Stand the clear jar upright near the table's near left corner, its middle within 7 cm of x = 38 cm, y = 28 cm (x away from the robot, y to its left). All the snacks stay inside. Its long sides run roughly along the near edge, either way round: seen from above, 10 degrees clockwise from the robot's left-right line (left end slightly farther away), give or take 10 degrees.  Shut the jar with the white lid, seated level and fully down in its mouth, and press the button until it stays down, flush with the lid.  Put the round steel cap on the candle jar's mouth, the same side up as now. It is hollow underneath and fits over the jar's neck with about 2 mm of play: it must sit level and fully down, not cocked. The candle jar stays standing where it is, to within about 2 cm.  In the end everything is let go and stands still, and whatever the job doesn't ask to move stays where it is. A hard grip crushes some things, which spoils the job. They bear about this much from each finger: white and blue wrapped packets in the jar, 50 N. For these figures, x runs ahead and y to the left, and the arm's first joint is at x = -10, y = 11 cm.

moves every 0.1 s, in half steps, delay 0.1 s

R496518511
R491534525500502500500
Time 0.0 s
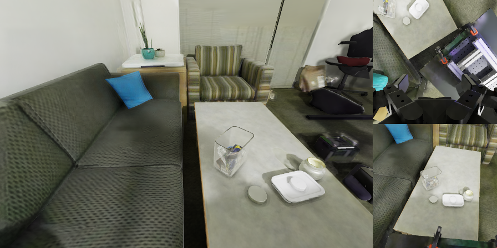C534 R591447254498600499585501448085

R481574550500506500500
R473610572498508501500
R464644594498510501500
R458666606497512502500
R454680614497516502500
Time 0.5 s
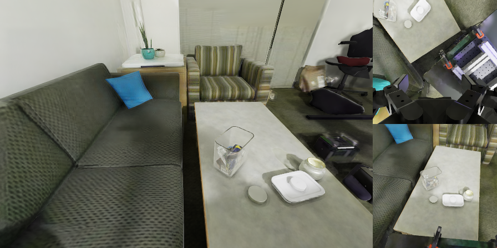C534 R588460264498600499583501445085

R453688618497518502500
R451692619497520502500
R449694621497522502500
R449696621497526502500
R451696619497528502500
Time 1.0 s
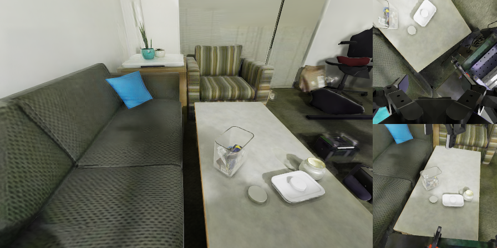C534 R582484282497600499578502438085

R453696618497530502500
R454698617495532504500
R455700611495534504500
R455704608495534504500
R457708602495536504500
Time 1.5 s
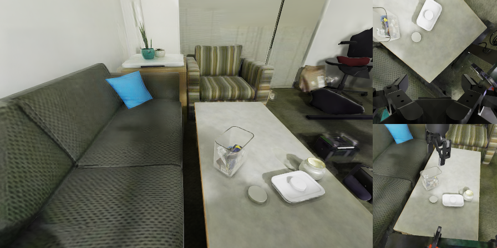C534 R576513300495600498567502426085

R461712596497536502500
R464716587497536502500
R467718581497536502500
R468720573497534502500
R470724566497532502500
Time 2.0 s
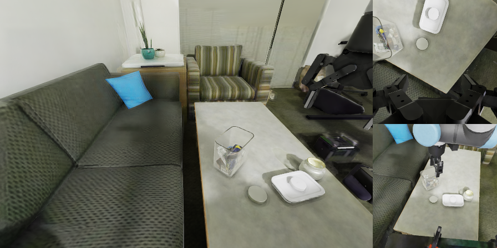C534 R570544315493600498552501415085

R474726558497530502500
R477728551497528502500
R479730544497526502500
R481732538497524502500
R484734528497520502500
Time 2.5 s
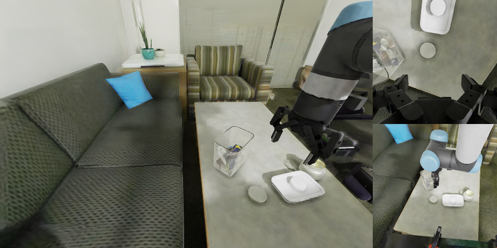C534 R567580325492600498537501407085

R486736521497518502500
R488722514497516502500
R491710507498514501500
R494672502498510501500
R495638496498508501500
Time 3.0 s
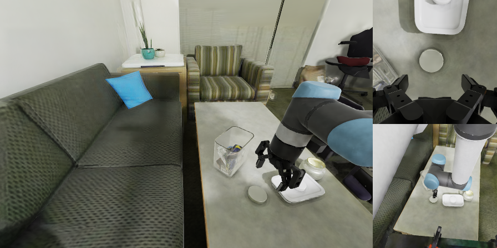C534 R565610329490600498529501404085

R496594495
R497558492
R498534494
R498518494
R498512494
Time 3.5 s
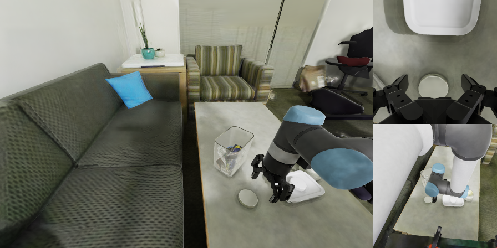C534 R565623329490599498527501404085

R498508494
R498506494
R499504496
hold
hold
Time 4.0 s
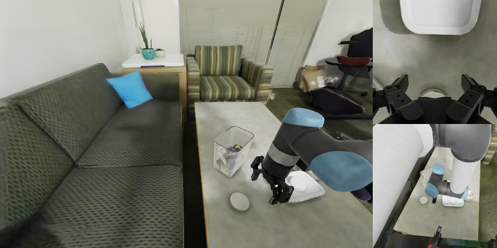C534 R565625329490599497526500404085

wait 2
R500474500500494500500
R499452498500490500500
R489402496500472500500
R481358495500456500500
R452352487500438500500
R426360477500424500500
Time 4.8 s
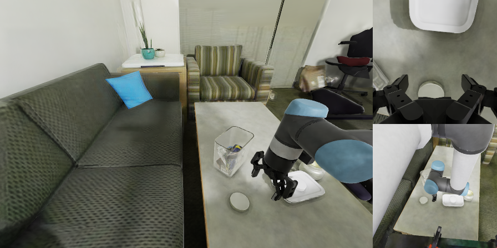C534 R563616328490599496536500407085

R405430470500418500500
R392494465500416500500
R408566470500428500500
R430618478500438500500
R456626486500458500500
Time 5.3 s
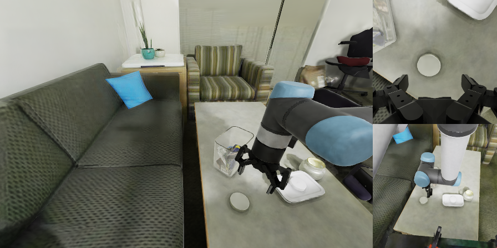C534 R550608324492599492569500428085

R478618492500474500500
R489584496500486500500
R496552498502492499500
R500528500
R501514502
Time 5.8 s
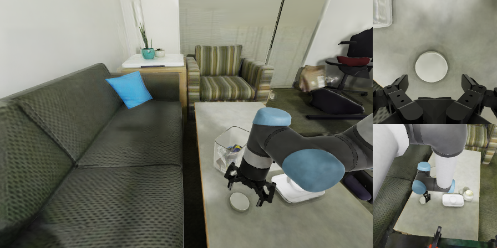C534 R546623322493599491579500438085

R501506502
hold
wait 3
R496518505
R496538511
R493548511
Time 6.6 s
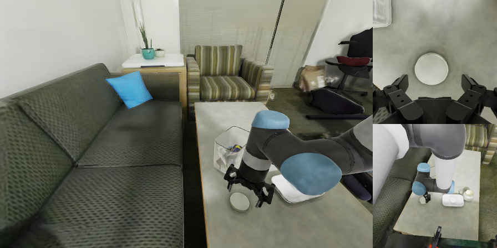C534 R546625323494599492579500439085

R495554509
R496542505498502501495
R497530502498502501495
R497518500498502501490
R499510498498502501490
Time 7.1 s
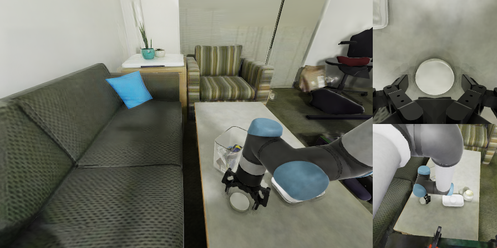C534 R546632324494599492579500439083

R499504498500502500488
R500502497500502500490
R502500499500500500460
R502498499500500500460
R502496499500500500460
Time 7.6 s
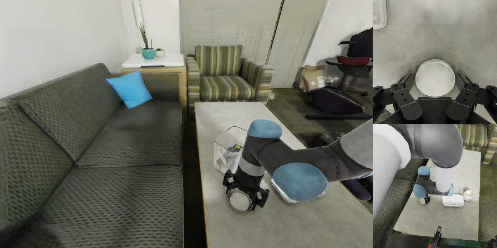C534 R545633324494599492579500439070

R502494499500500500460
R502496499500500500460
R500494500500500500460
R500494500500500500460
R501494502
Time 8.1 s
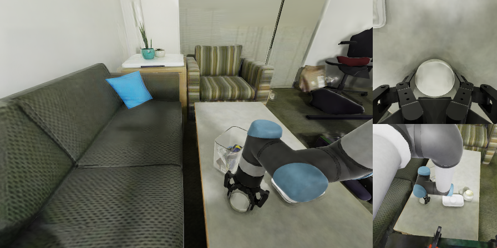C534 R545632324493599492579500439060

R501494502
R500494503
R500494503
R500494503
R500496503
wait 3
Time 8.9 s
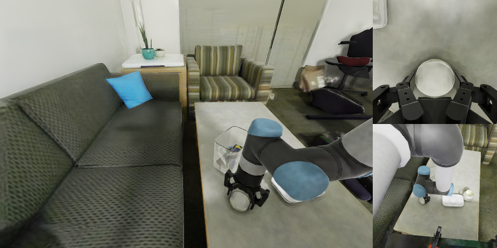C534 R545631324493599492579500439060

hold
R503480500
R506460501
R539428498498500501490
R572404497
R620402495494500502490
R659408493494498502490
R687422496492498503490
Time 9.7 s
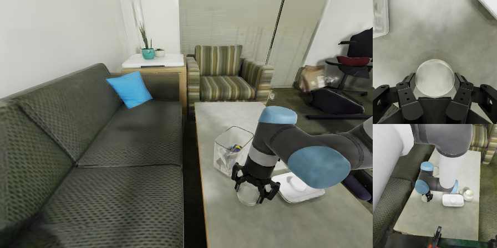C534 R553621324493599491579500439060

R705436500491498505490
R715446515490498503490
R717452528488498504490
R713454552488498504490
R708454571488498504490
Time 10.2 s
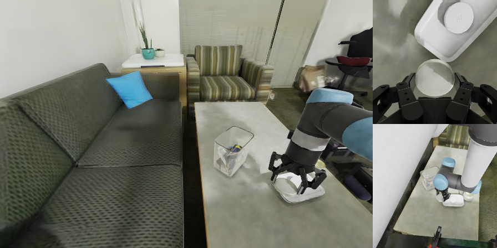C534 R582611325491599486580498440060

R701456595490500503490
R694458612490500503490
R678476615492500503490
R663498611494500502490
R624522584
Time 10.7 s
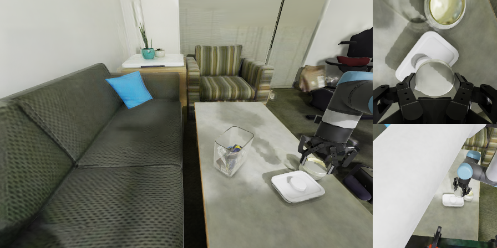C534 R612605340490598481580497440060

R590540560
R554540534
R531532517
R515524506
R508516501
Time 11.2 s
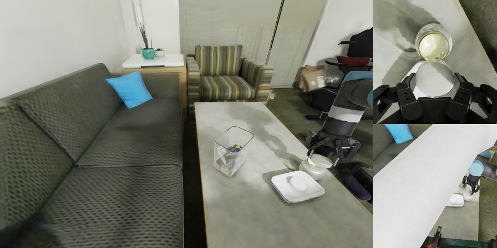C534 R624608349489597480580496440060

R504512499
R503510498
R502508496
R502506496
R500504497
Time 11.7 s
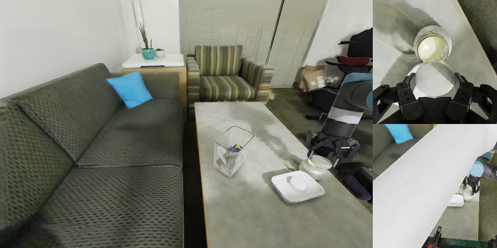C534 R625610349489597479580496440060

hold
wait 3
R506498511
R510500520498498501490
R519504534
R526510543
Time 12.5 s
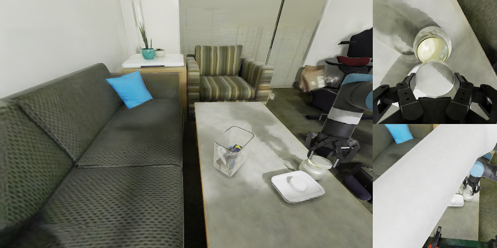C534 R626610350489597479580496441060

R527516545
R528522542
R521528530
R512532519
R507530509
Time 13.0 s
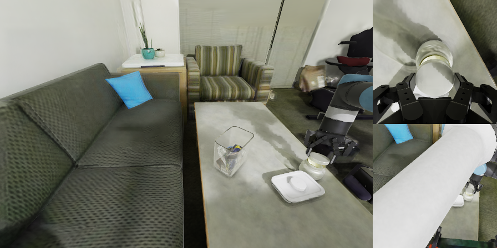C534 R629613356489597479581496441060

R502528503
R501520502
R500512500
R500506500
hold
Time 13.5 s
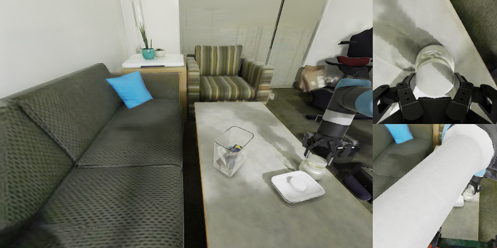C534 R630616357489597479581496441060

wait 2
R498502494
R497504490
R497504490
R497504490
R498502494
R500502497
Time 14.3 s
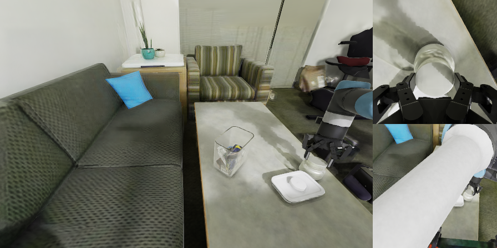C534 R629618355489597478581496441060

R500504500
R501506502
R501510502
R501512502
R501510502
R501506502
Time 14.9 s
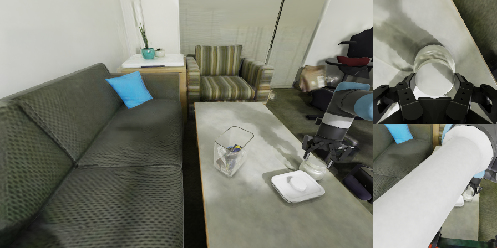C534 R629619356489597478581496441060

R500504500
R499504498
R499504496
R499504496
R499504496
R499504496
R499504496499500498517
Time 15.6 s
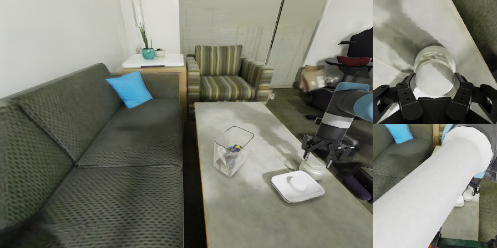C534 R630619356489597479581496441060

R499504496499500498517
R498484497500500500516
R496462498500500500516
R464430500502502499511
R434398503506504498500
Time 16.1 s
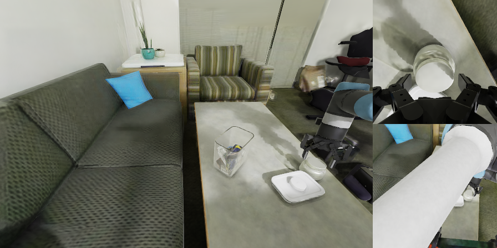C534 R630618355489597478581496441075

R386386510510506497487
R347386512515508496488
R319396515521512494480
R299406515522514493481
R289414515527516492476
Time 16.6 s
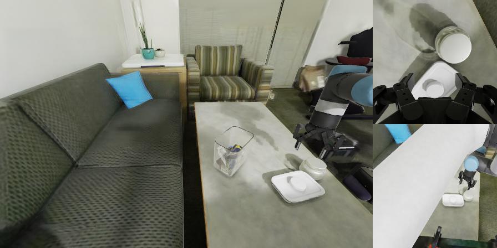C534 R613604356490598484578497438065

R281420516527516492478
R279422515527514492485
R279424515525514493489
R290440514521512494500
R302456512518510496500
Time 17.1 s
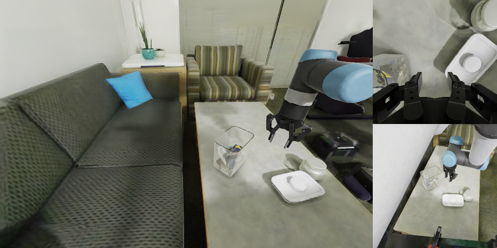C534 R578592359494600498573503432041

R346484511513506497500
R387506507509504498500
R428512508507502499500
R458512505
R477506503
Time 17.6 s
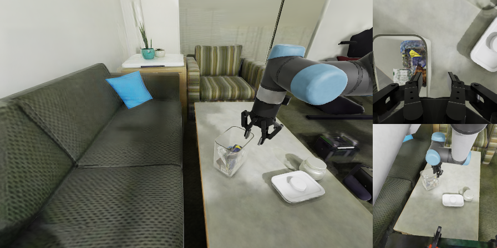C534 R560592360495600503571506430041

R486502501
R491500502
R493498501
R493498501
R496498501
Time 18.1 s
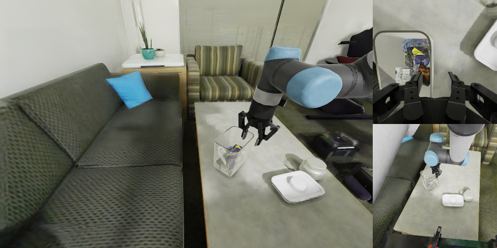C534 R559592360495600504571506430041

hold
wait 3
R498514504
R492528506
R492546506
R491558505
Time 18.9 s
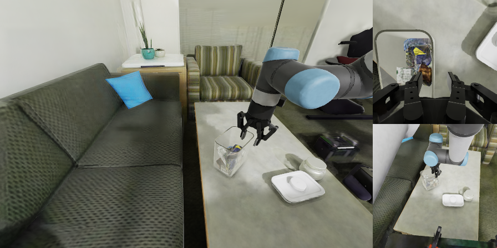C534 R558593360495600504571506430041

R492558503
R494552502
R497538502499502498491
R498526501499502498491
R500516500499502498480
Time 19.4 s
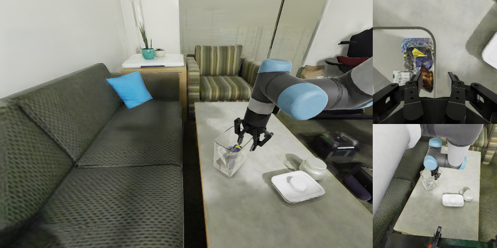C534 R557601361496600504571506429041

R500510497500500500480
R500508497500500500479
R500506497500500500481
R500504497500500500475
R500502497500500500479
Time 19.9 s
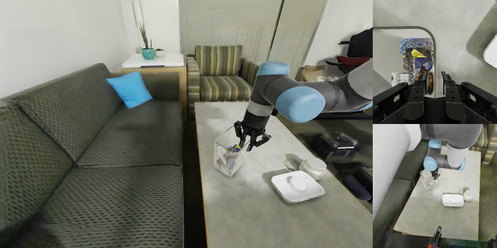C534 R557602361496600504570506429019

R500500500500500500484
R500500500500500500487
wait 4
R500480497500496500496
R499462496500492500496
R493440465500470500496
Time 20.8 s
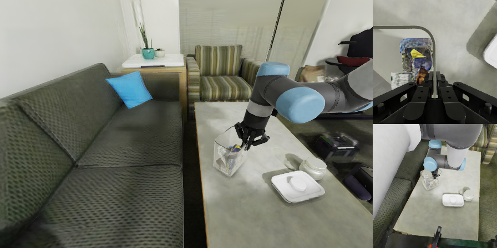C534 R557602361496600504571506429004

R486418437500450500496
R478422410500426500496
R475432393501410502496
R472450390501398502496
R473462394501392502496
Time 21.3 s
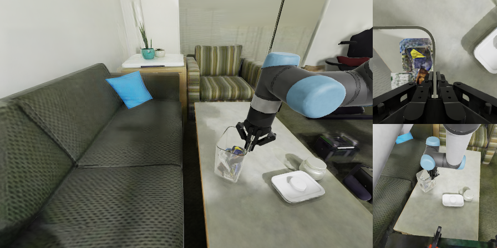C534 R555594350495600502587505451004

R475472400503390500496
R477478409503388500496
R479482415504388502496
R479484420502388503496
R481486424502388503496
